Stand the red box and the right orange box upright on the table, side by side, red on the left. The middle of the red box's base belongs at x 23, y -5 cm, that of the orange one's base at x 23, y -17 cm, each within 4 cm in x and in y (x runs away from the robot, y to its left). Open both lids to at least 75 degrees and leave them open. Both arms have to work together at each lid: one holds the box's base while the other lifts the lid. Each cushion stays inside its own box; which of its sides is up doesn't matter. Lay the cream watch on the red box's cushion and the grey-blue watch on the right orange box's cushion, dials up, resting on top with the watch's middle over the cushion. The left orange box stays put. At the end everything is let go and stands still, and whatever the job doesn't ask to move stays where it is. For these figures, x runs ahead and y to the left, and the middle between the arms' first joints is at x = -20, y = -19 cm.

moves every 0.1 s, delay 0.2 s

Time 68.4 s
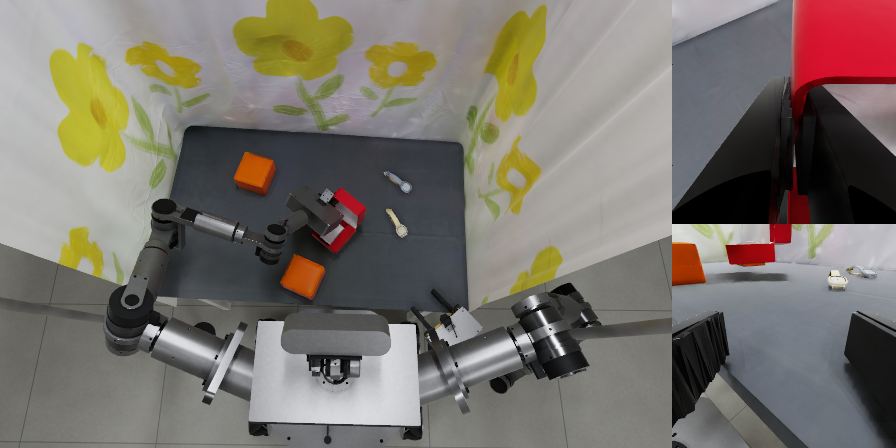C573 R565821290438514577578500563073e654766267 L501795363549567556576499435002e393747333

L487500506500495500500e493509494
L487502505500496500500
L487501505500496499500
L487501505500495500500
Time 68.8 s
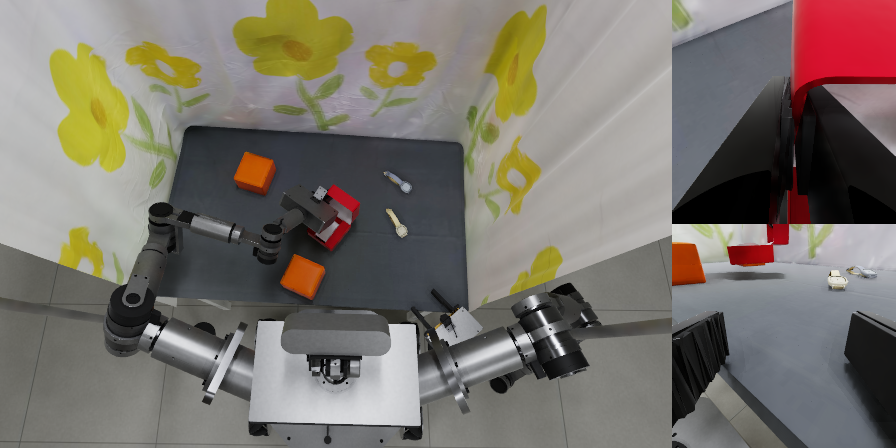C573 R565821290438514577578500563073e654766267 L496796365546567559579499439002e391749331

L487501505500495500500
L493500503
L492501503500498500500
L488501505500496500500
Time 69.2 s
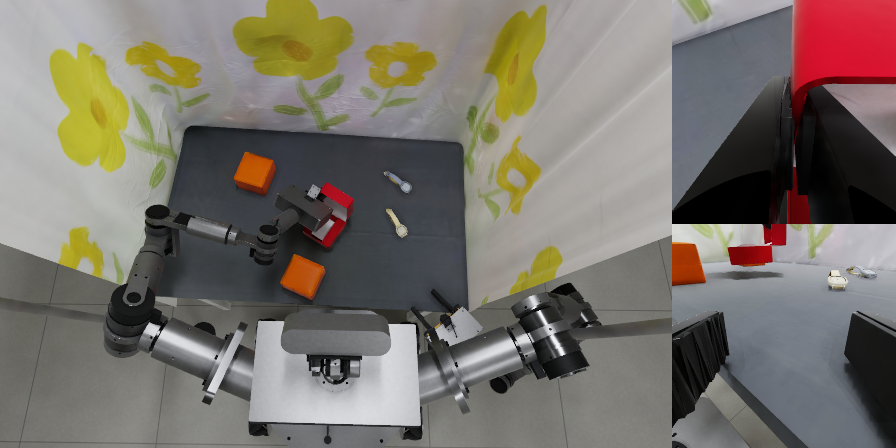C573 R565821290438514577578500563073e654766267 L491796367542566562583499444002e388750330

L487501505500495500500e495508494
L487501505500496500500e495508493
L487502505499496500500
L487501505500495500500
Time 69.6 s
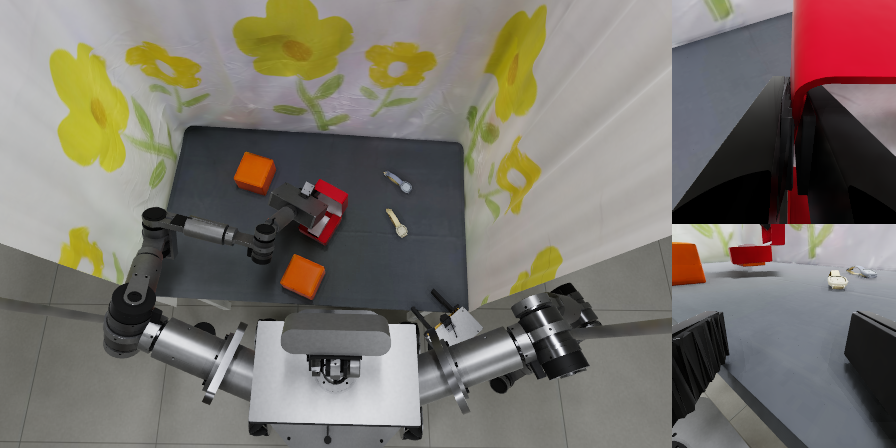C573 R565821290438514577578500563073e654766267 L486796370538566565586499450002e386751329

L487500506500495500500
L492501503
L491500503500497500500
L488501505500496500500e496507493
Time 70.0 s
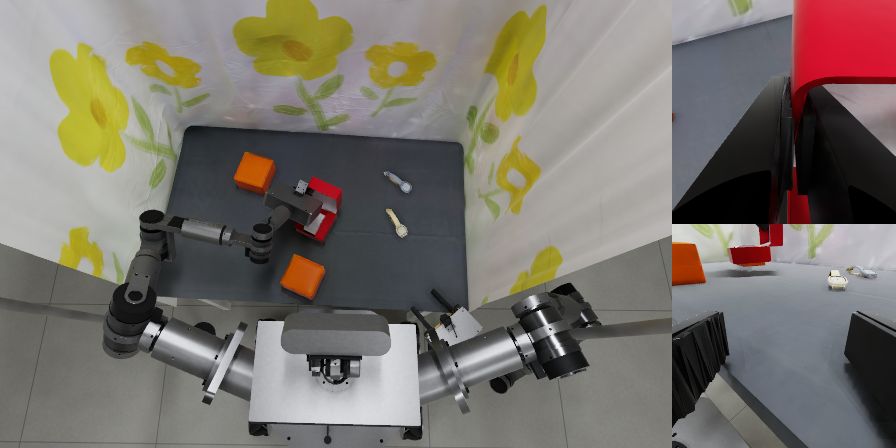C573 R565821290438514577578500563073e654766267 L481796372534566566589499455002e384753328

L487501506500496500500e495508493
L487501505500495500500
L487501505500495500500
L487500505500496500500
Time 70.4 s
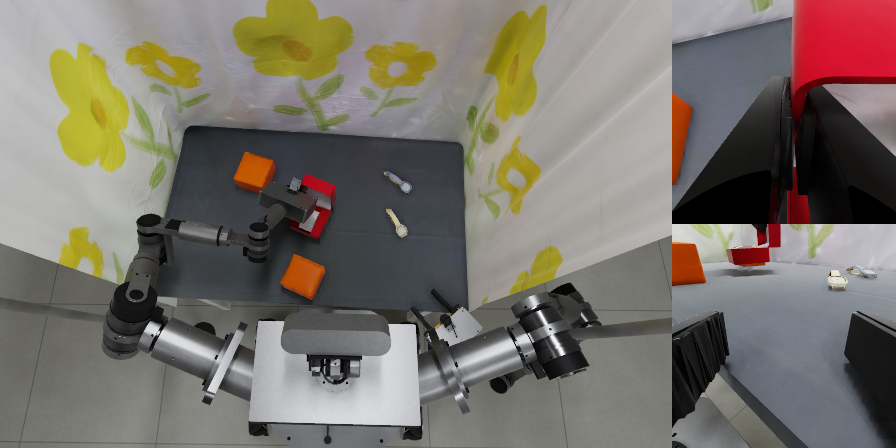C573 R565821290438514577578500563073e654766267 L475797374530567568592499460002e382754326

L487501505500496500500
L492501503
L492500503500497500500e498506494
L488500505500496500500e498507493
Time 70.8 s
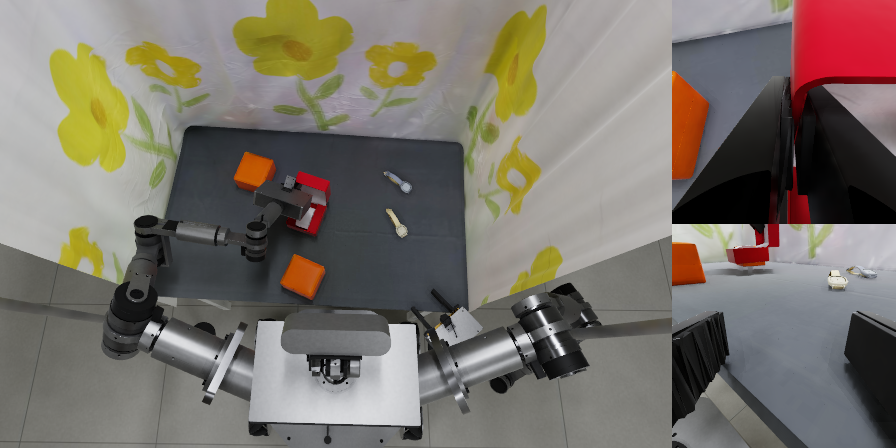C573 R565821290438514577578500563073e654766267 L471797376526566570594499466002e380755325

L487502505500495500500
L487501505500495500500
L489501505500496500500
L490501504500497500500
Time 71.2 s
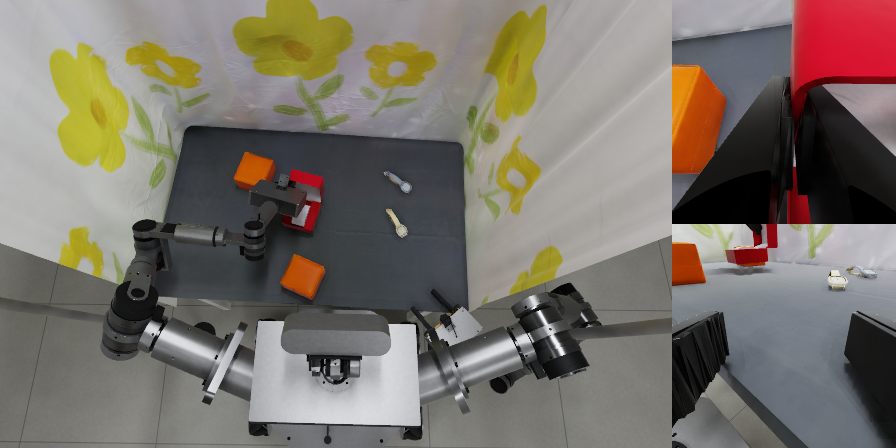C573 R565821290438514577578500563073e654766267 L466797378521566572596499472002e379757323

L491501503500497500500
L491501503500497500500
L493500503500497500500e500506495
L496503502e500507494
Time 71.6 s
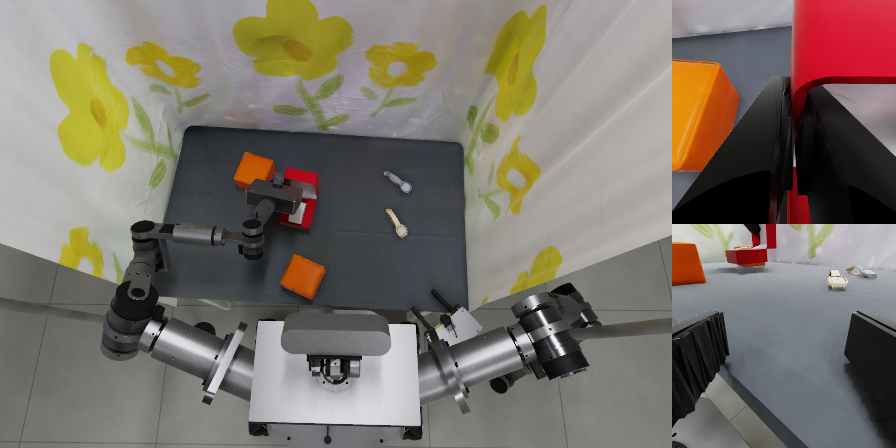C573 R565821290438514577578500563073e654766267 L462798380518566572597499477002e378757322

L497506501
L496505501
L497505501500499500500
L498505501
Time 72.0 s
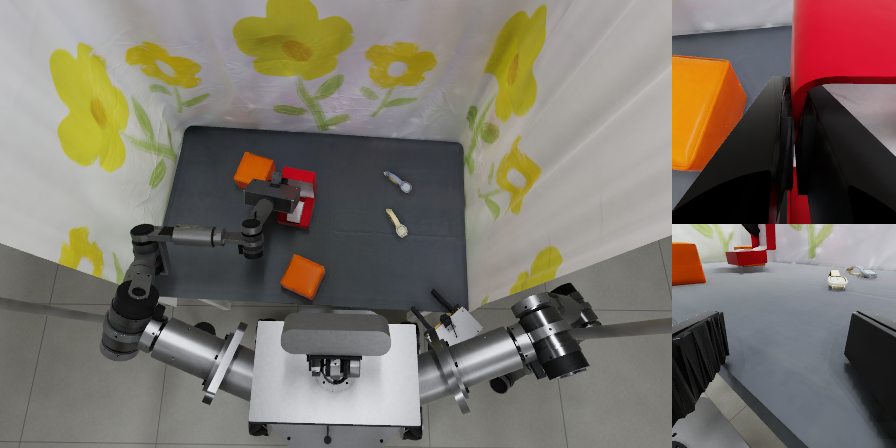C573 R565821290438514577578500563073e654766267 L460799381517567573598499479002e377759321

L498504501
L497503501
L498503501500499500500e501506495
L498503501e502507494
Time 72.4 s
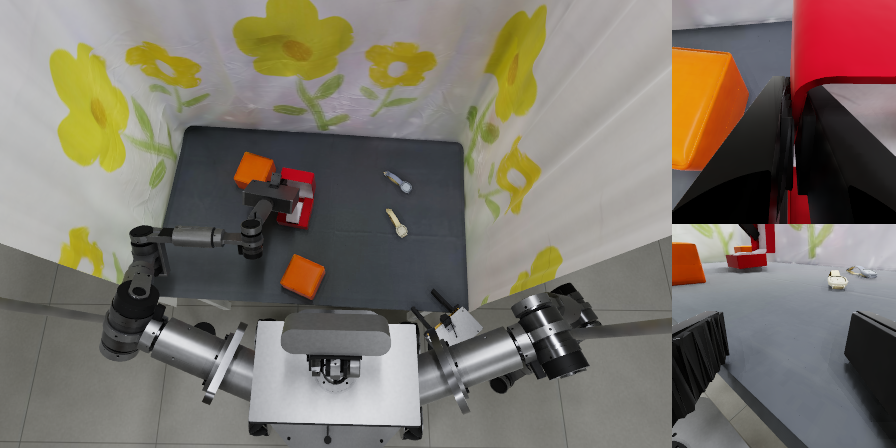C573 R565821290438514577578500563073e654766267 L459801381516567573598499480002e377759320

L498503500
L498502500
L499502500
hold
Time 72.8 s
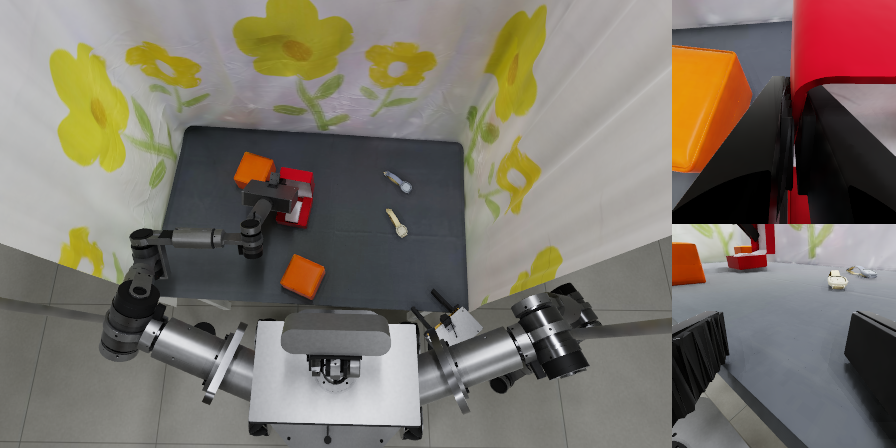C573 R565821290438514577578500563073e654766267 L458802382515567573598499481002e376761318

L500502500
L500503500
L499502500
L499502500
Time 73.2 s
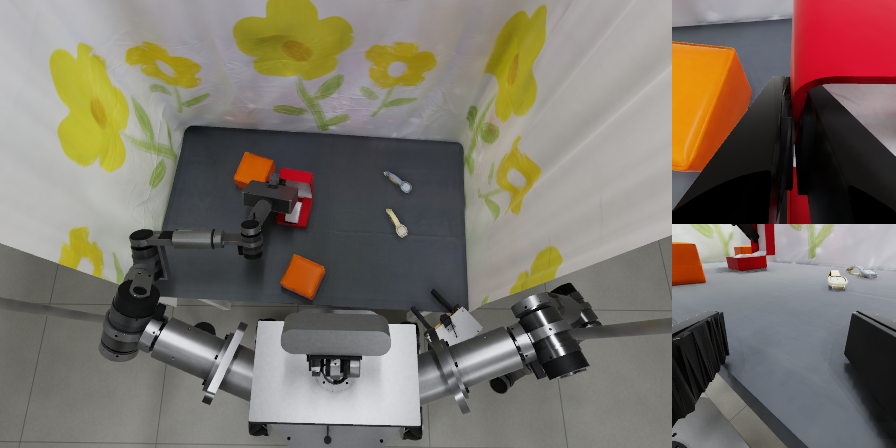C573 R565821290438514577578500563073e654766267 L458803382515566573598499480002e376761318

L500502500e503505496
L500502500e503505496
L500503500
L500503500
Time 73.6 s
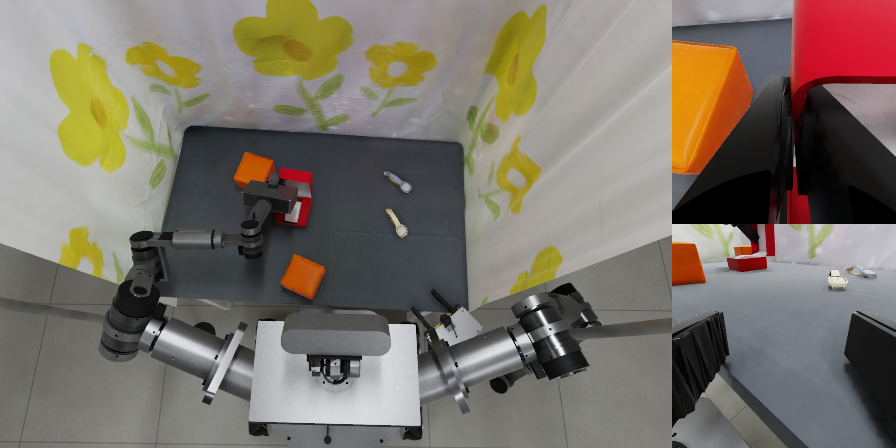C573 R565821290438514577578500563073e654766267 L457803382515566573598499481002e376762317

hold
hold
hold
hold
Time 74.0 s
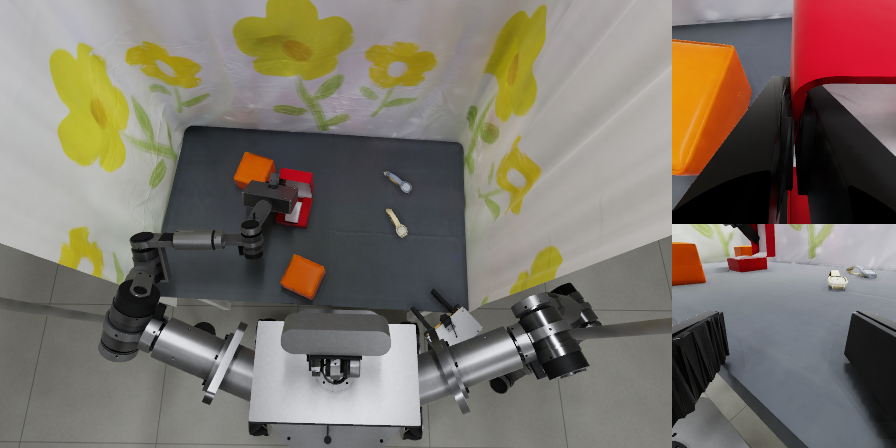C573 R565821290438514577578500563073e654766267 L458804382515566573598499481002e376762317

L500501500
L500502500
L500502500
L500502500
L500502500500499500530
L500501500500499500530
L501500500500500500509
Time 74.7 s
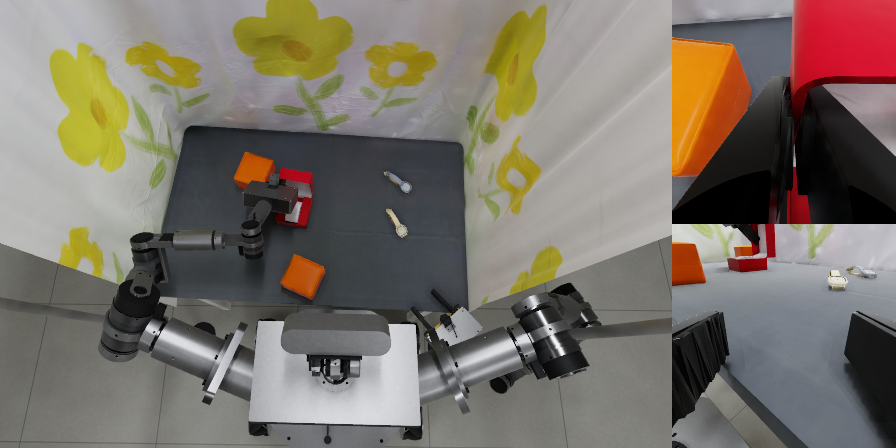C573 R565821290438514577578500563073e654766267 L458804382515566574598499481012e376762316

hold
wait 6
L499500497
L499500494
L498499487
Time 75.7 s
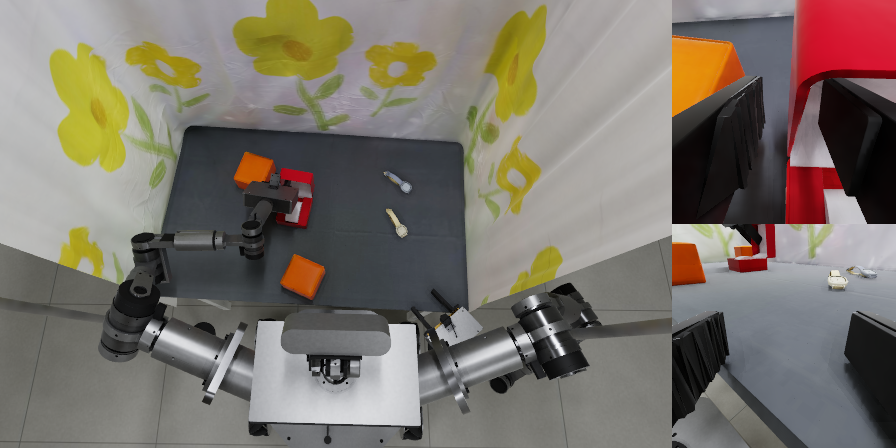C573 R565821290438514577578500563073e654766267 L458805382515566574598499481031e376763316

L497498481
L497498474
L497498470
L502496469494502502534
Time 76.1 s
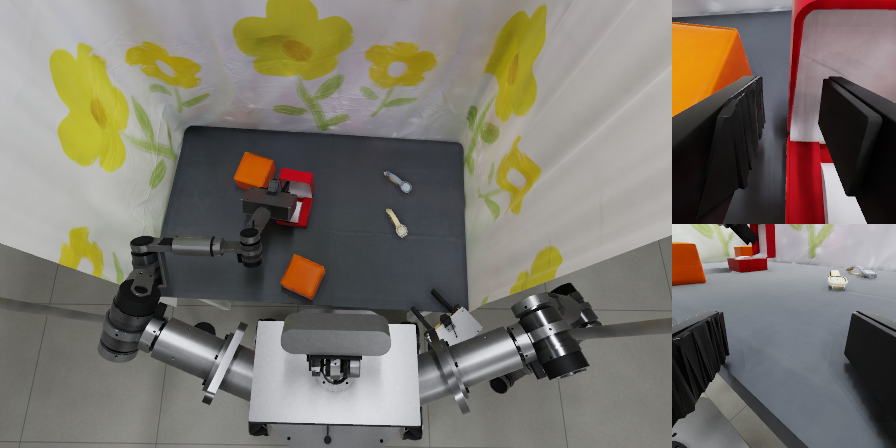C573 R565821290438514577578500563073e654766267 L456804376515566574598499481031e376764314

L507493469488503504534e518507500
L513488470485503504508e529507505
L515488469483503503500
L516487469483504503500
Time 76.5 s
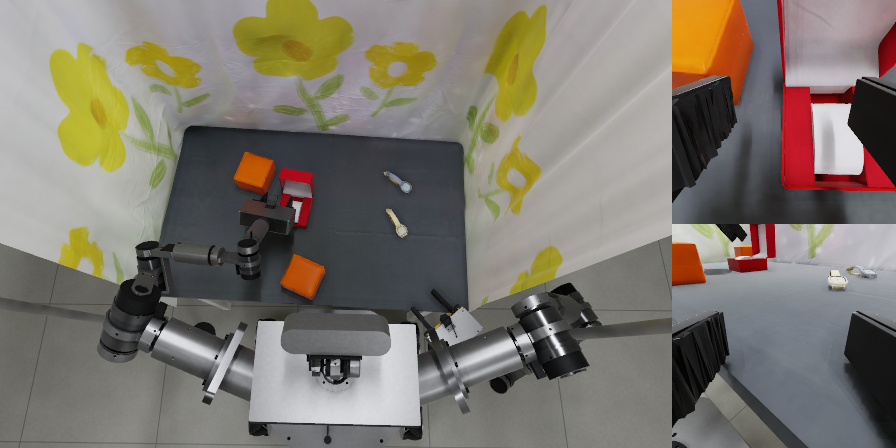C573 R565821290438514577578500563073e654766267 L457802360512577563598502479065e382767313

L516487470483504504500
L514490469483504505500
L513490468483504504500e540501502
L511493466485504504500e536503497
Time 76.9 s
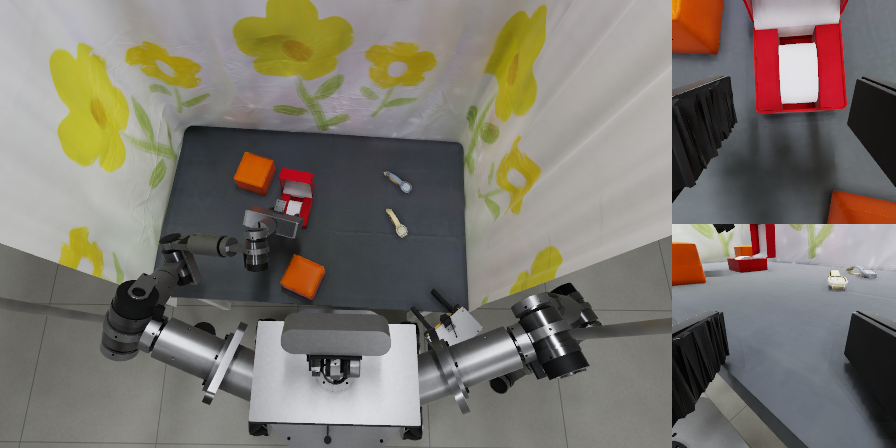C573 R565821290438514577578500563073e654766267 L462798348509590542596503474065e395767317

L511496462485503504500
L508499458486503504500
L507501453487503503500
L505504449486503503500
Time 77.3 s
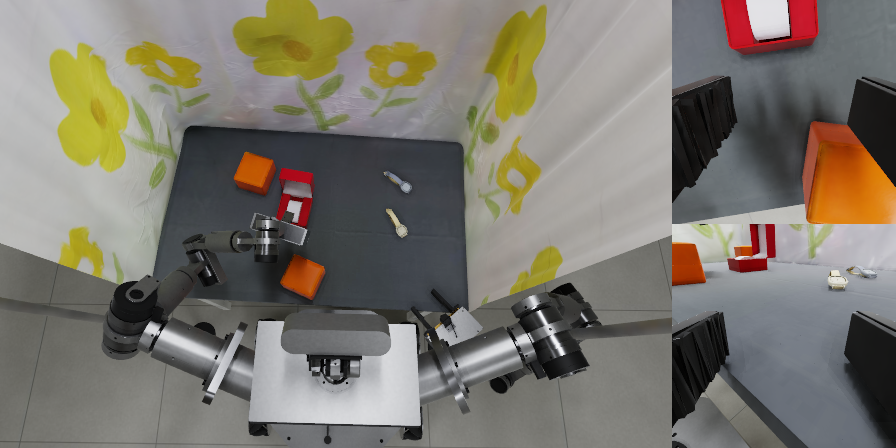C573 R565821290438514577578500563073e654766267 L465795332503598520595504468065e409767316

L503507448486503503500e512505490
L502507451487503504500e507503494
L501507452487503504500
L502506458489502503500
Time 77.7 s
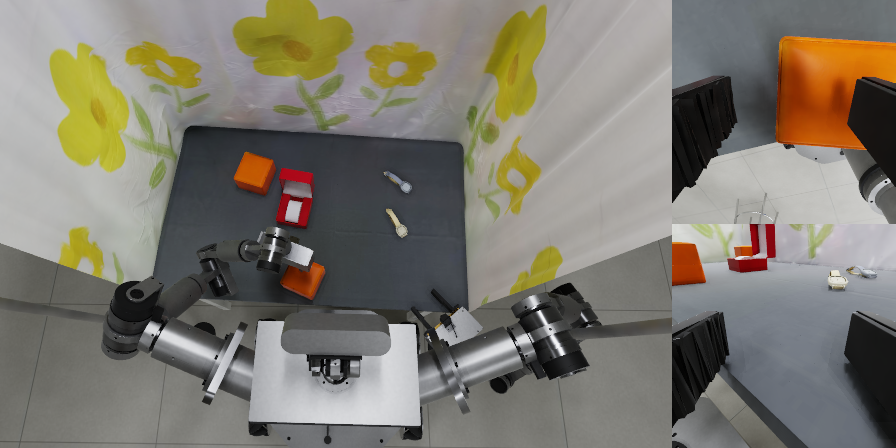C573 R565821290438514577578500563073e654766267 L466797311498600499593502464065e418770311

L501505462490502503500e502501497
L501504470492502502500e497496507
L499503479495502502500
L500502486497501501500
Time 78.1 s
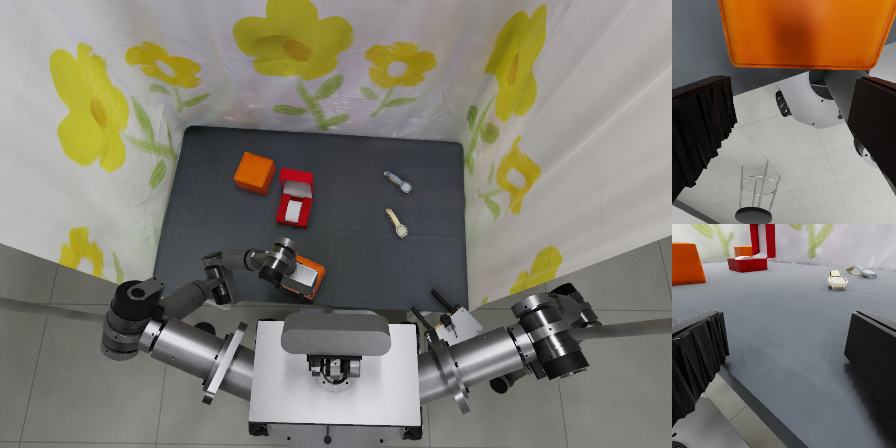C573 R565821290438514577578500563073e654766267 L467800292492598483592500461065e420772307

L501501492498501501500e496494510
L500501496e495493512
hold
hold
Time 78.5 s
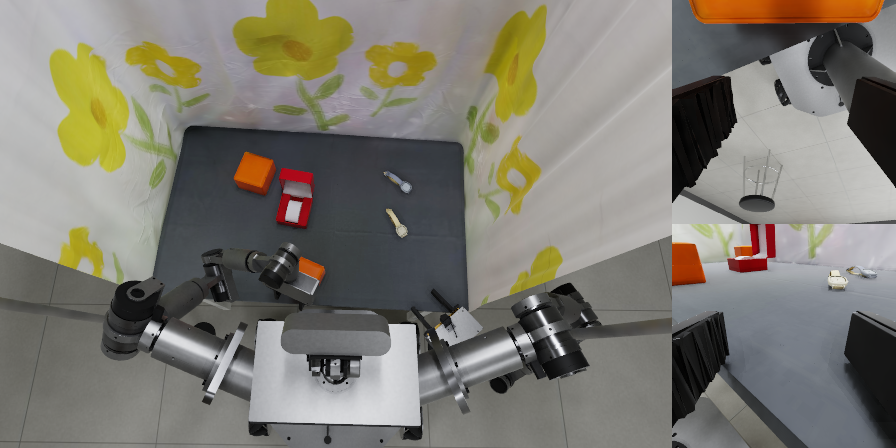C573 R565821290438514577578500563073e654766267 L467801287490597478591500459065e420771308

hold
L500502500
L500505500
L500511501501500499500e489496509
L500515501502500499500e486496510
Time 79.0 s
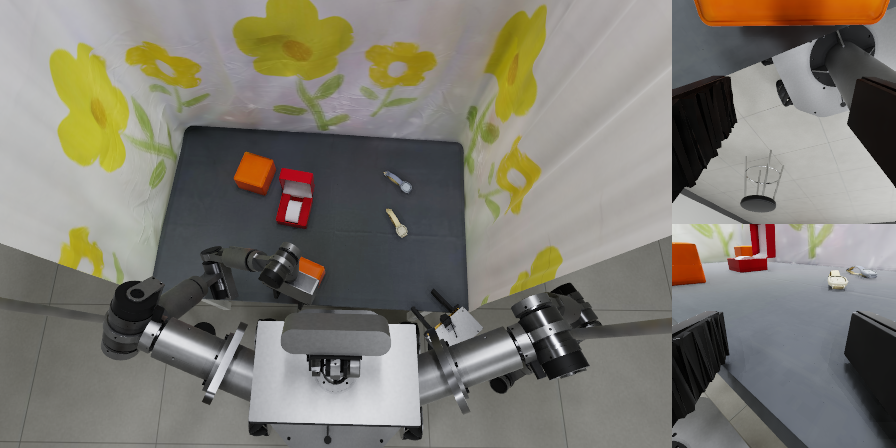C573 R565821290438514577578500563073e654766267 L467801287490597479591500459065e419770310

L498520502504500499500
L500523501504500499500
L500522502
L501517503501500499500e490499504
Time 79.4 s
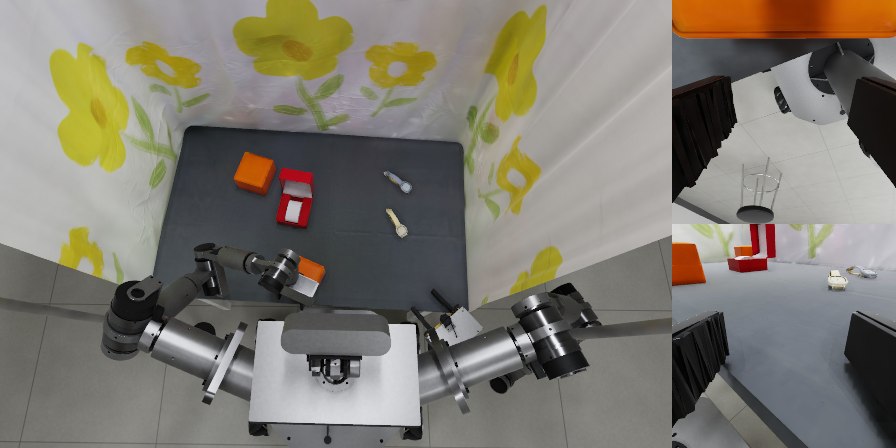C573 R565821290438514577578500563073e654766267 L467810287492598483591500459065e413770312

L501513506e492496506
L502511508
L504506513
L506501517
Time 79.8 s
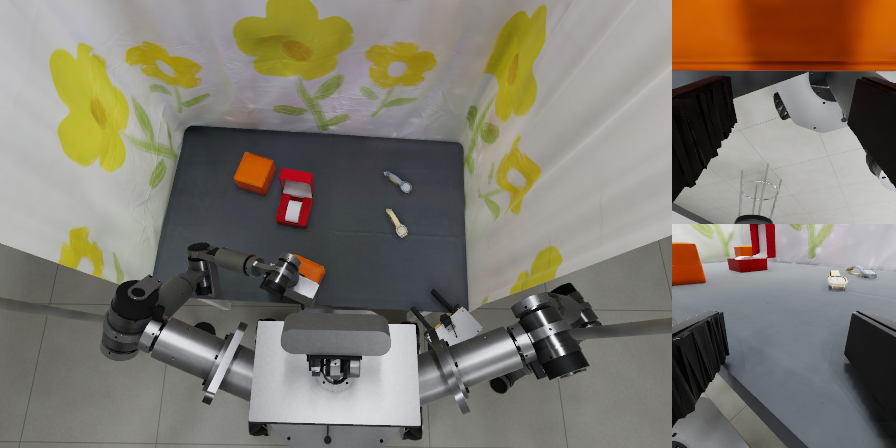C573 R565821290438514577578500563073e654766267 L468815289493598483591499459065e410770312

L508500520501500501500
L508500520
L505499521503508501500
L501500524505516500500e503481519
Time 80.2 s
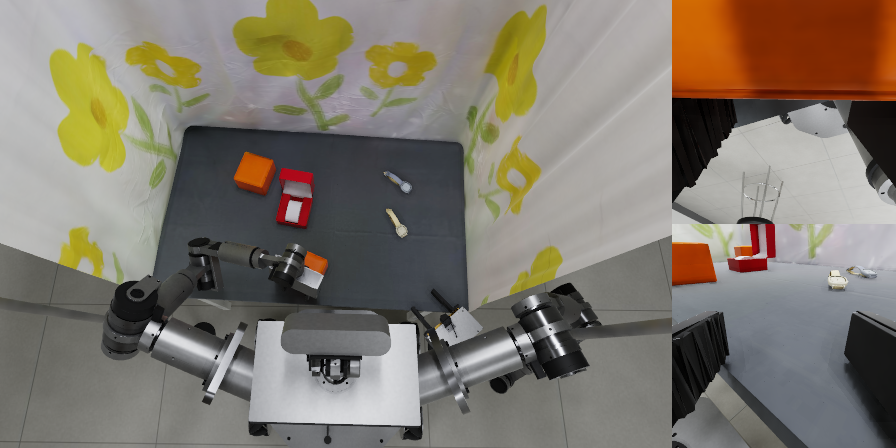C573 R565821290438514577578500563073e654766267 L471817297492598484591501459065e411767316

L501500524505518499500e500481519
L501500524505518500500
L504500524505517499500
L506500523505517498500
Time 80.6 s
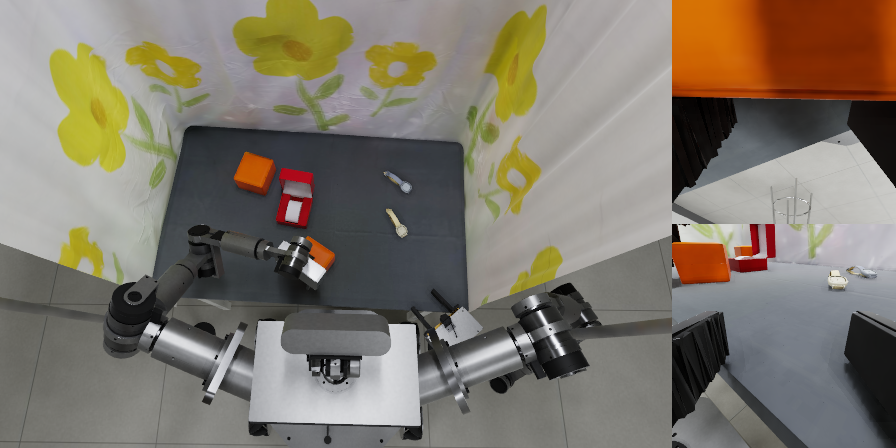C573 R565821290438514577578500563073e654766267 L472817306490599492580503439065e412761322

L507500523505518498500
L508500521504518498500
L510500521504518498500
L511500520505518497500
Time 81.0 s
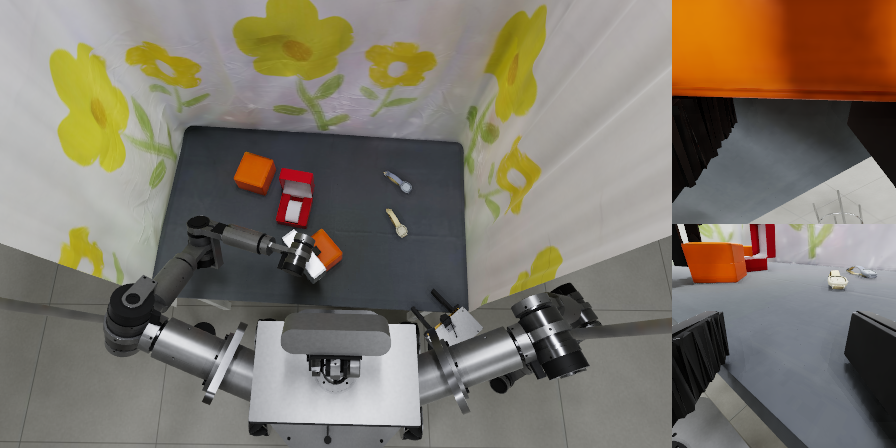C573 R565821290438514577578500563073e654766267 L475817315492600501560506420065e413756326

L512501520505518497500
L512501519504517497500
L514500517503517498500
L515500516502518500500
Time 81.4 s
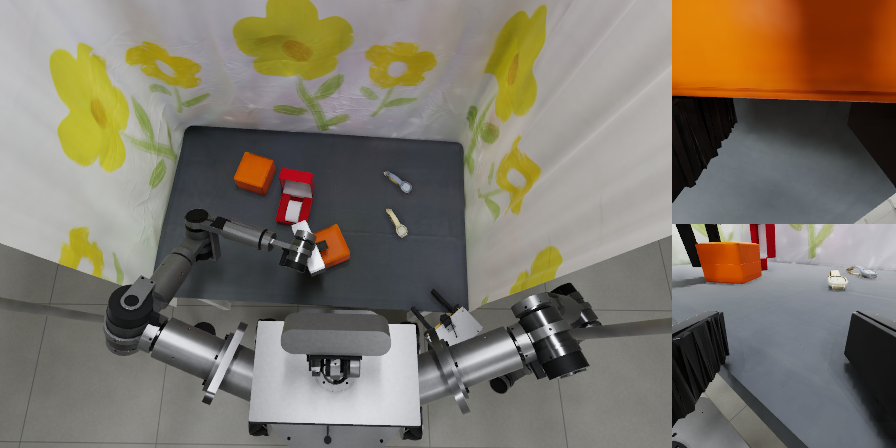C573 R565821290438514577578500563073e654766267 L480817323499600509536509407065e413752329

L516499514502518501500
L518499513502518501500
L519500512502517500500
L518500511502517500500
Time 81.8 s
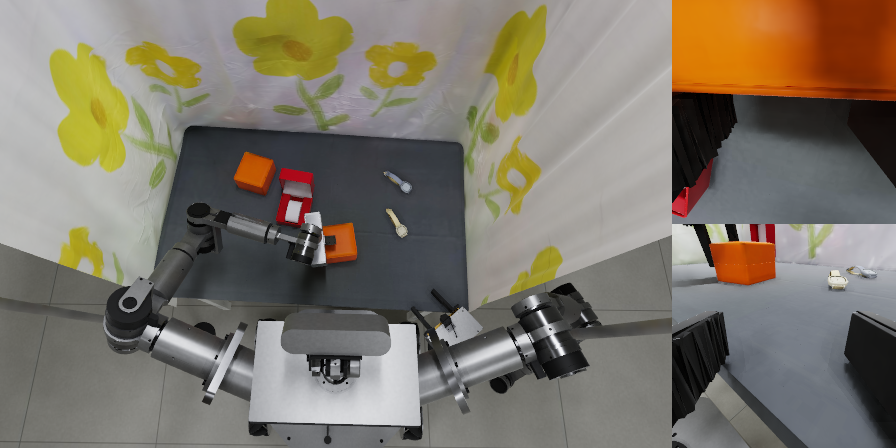C573 R565821290438514577578500563073e654766267 L487817331502599512510512401065e416748331

L519499509502518500500
L520499508502517500500
L511500504501509500500
L503500501
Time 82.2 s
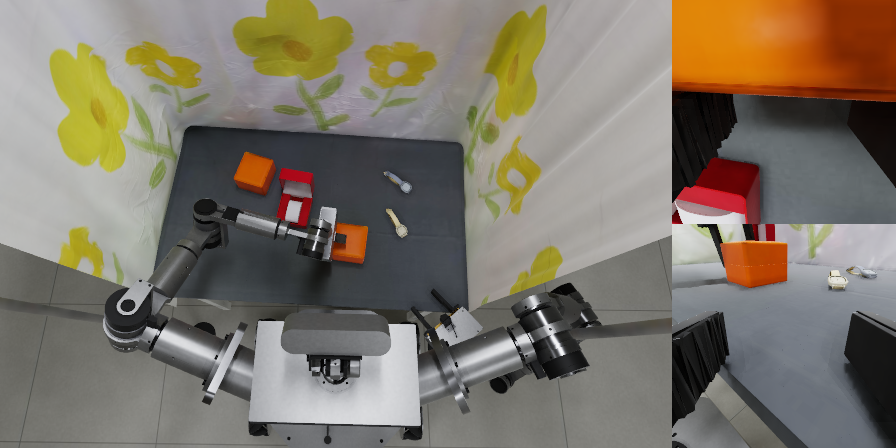C573 R565821290438514577578500563073e654766267 L496817335506599514483515403065e420744332

hold
hold
L509500502501508500500
L518500503502516499500
L522499503502518499500
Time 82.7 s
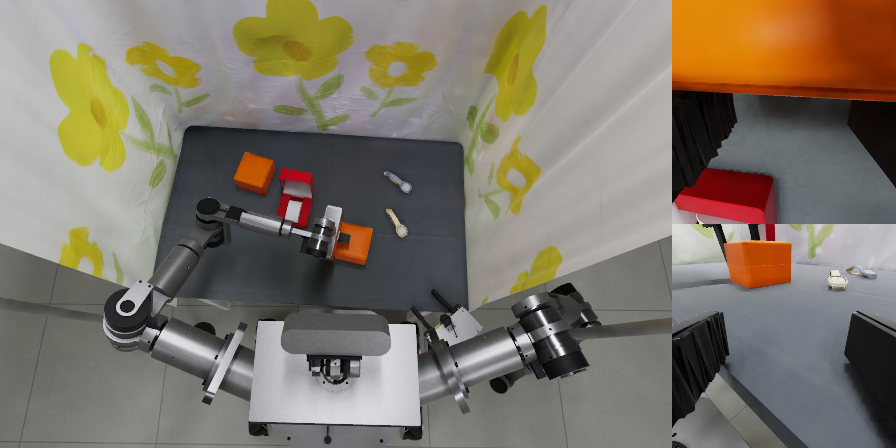C573 R565821290438514577578500563073e654766267 L498817336507599514475516404065e423743332

L521500502502518500500
L522500500502518499500
L521500499502517499500
L521500497502517499500
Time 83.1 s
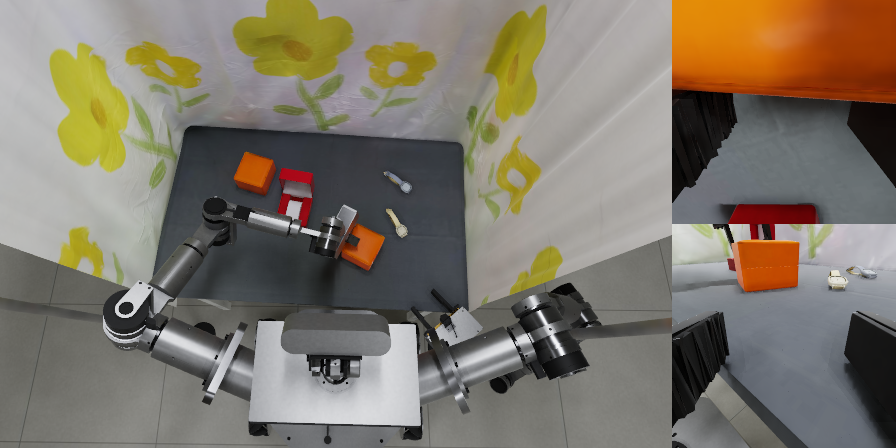C573 R565821290438514577578500563073e654766267 L507817337512598515451519415065e428740331

L522499495501518498500e512489500
L521500494501518498500e511489500
L519499494502518499500
L519499492502518499500
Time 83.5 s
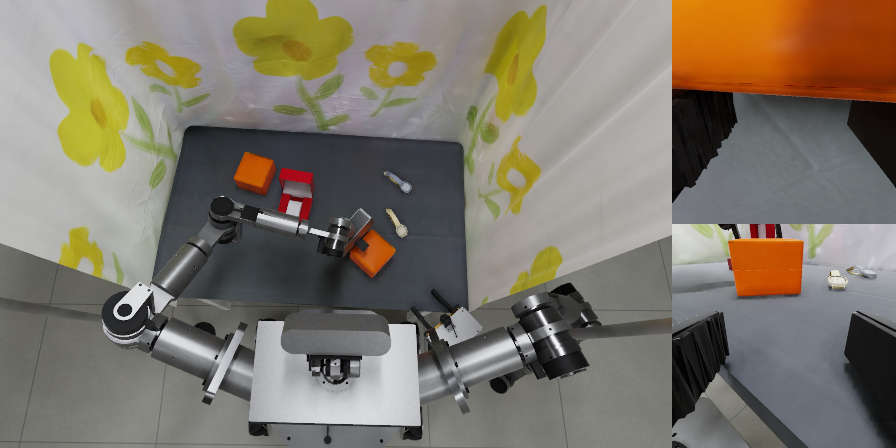C573 R565821290438514577578500563073e654766267 L517818335518598512430522432065e432737331

L520500490501518498500
L518500489501517498500
L517500487501517498500
L516500486501518499500
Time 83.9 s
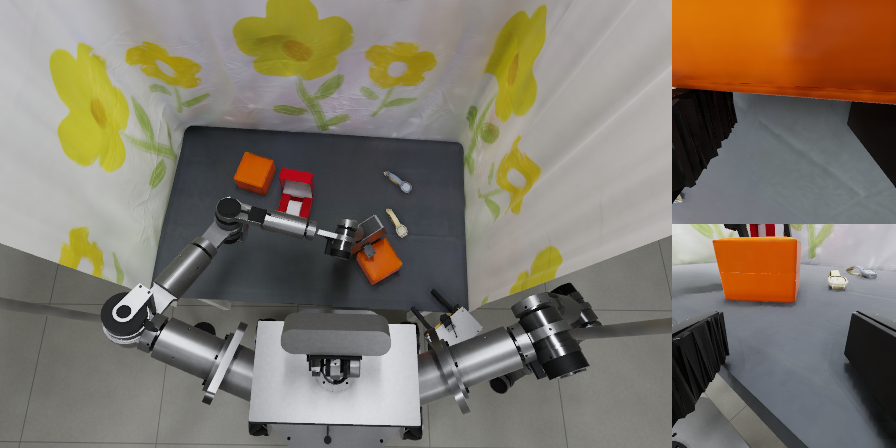C573 R565821290438514577578500563073e654766267 L526817331524597508413525457065e438735329

L515500485501517499500e511491498
L514500484500517498500e509491499
L513500484500518498500
L512500483501517498500
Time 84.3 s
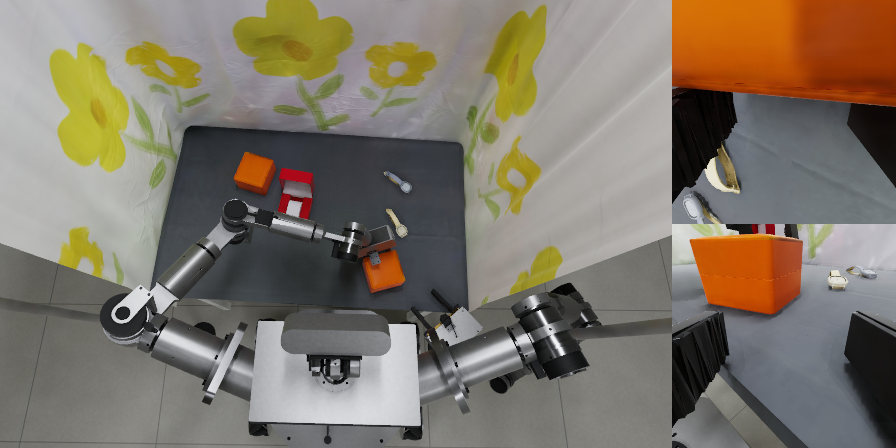C573 R565821290438514577578500563073e654766267 L533817324528596501405528483065e442734327

L511500482500518498500
L506500487500510499500
L501500494
L499500497e501493502
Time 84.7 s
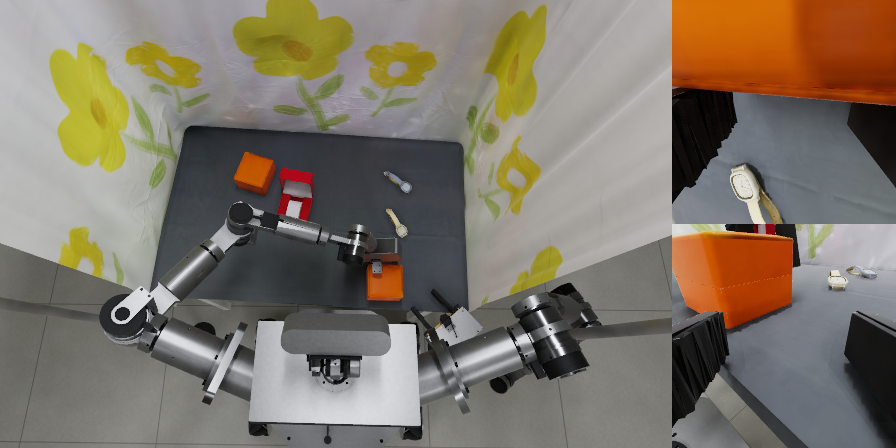C573 R565821290438514577578500563073e654766267 L536818317530595495405530504065e444733326

Le501493502
L498499503499499500500
L496498504498498499500
L491496507497495498500
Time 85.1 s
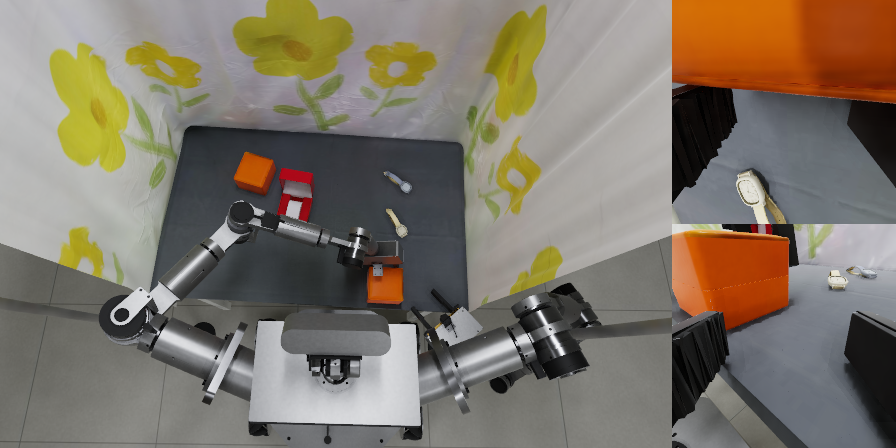C573 R565821290438514577578500563073e654766267 L537817316530595495405530505065e444731326

L488495511495493498500
L483494511493490497494
L479493511492487496494e467499517
L478496506491486496500e465502514
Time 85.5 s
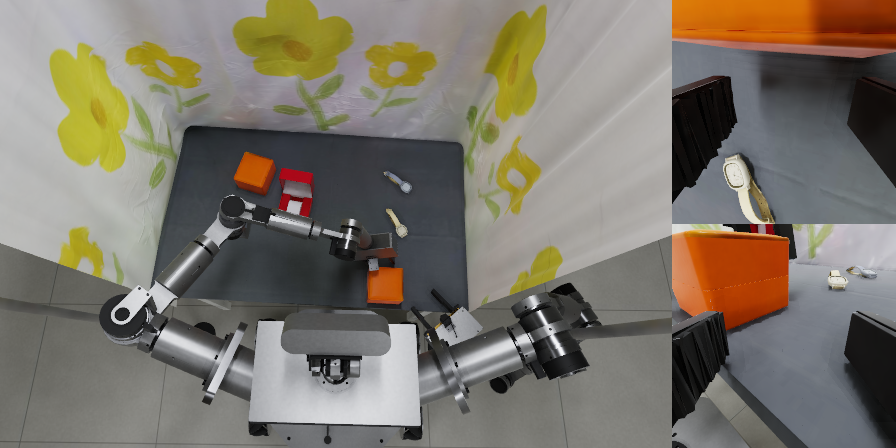C573 R565821290438514577578500563073e654766267 L533815319533594492406533495064e438732330

L477498503490485497500
L477499495489485496500
L478498495490485495500
L480500493490485496500
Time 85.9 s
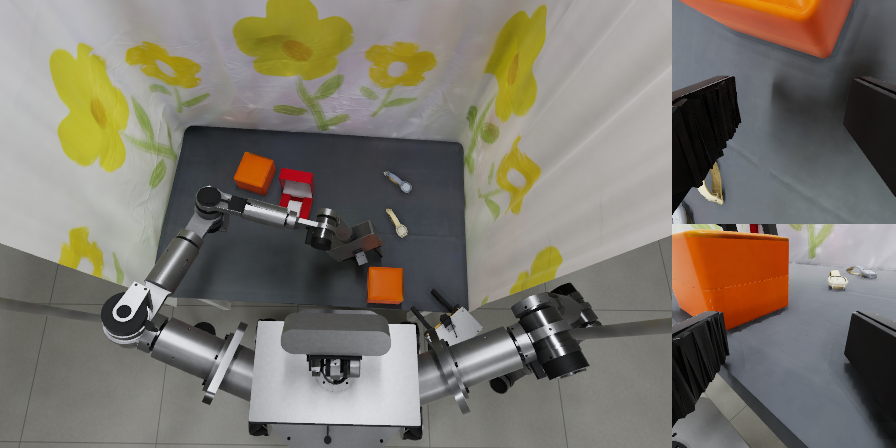C573 R565821290438514577578500563073e654766267 L523813320542590486413535465061e421735336

L482500491490485496500
L487500491490484496500
L491500490489484496500
L494500490490485496500
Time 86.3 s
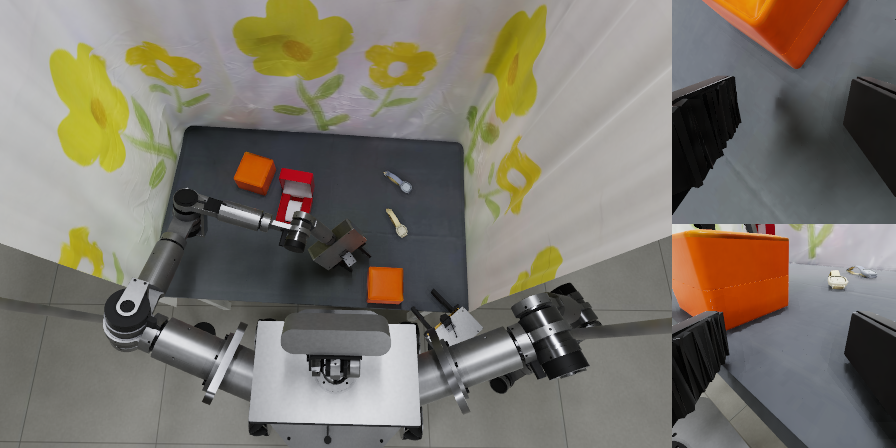C573 R565821290438514577578500563073e654766267 L516813317550585484425534443060e408740336

L496501490490485495500
L498501489490485495500
L499501488489485496500
L501500487489485496500
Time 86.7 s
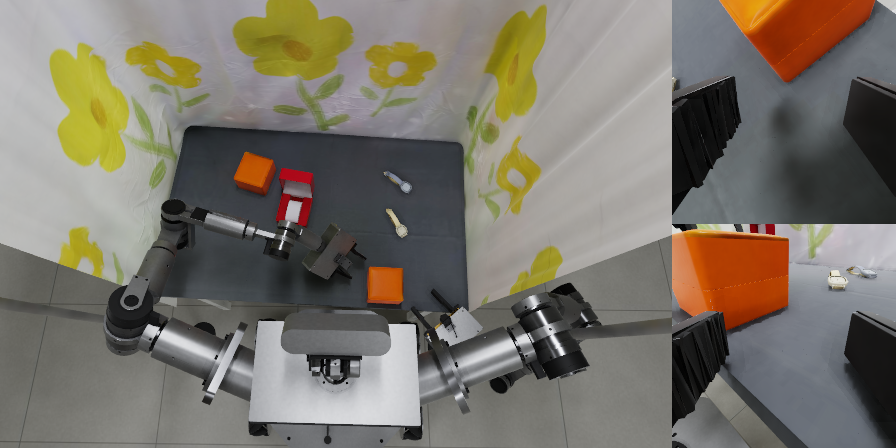C573 R565821290438514577578500563073e654766267 L514813313560578484443528422060e398749332

L502500487490485496500
L503501487490485495500
L503501486489485495500
L503501487490486496500
